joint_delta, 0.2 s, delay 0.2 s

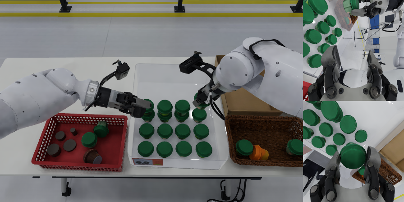R joints 8 -60 -9 -70 3 0 63, 570 -135 194, 25 23 -94, 64 -76 -1, 60. L joints -6 -66 40 -50 -91 -42 -63, 511 48 231, -7 -95 -31, -33 -27 91, 65. Camera 153 18 773, 57 2 -82, 1 -100 -2

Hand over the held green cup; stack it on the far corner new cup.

R475422500654500479531489 L548557451492596422536501
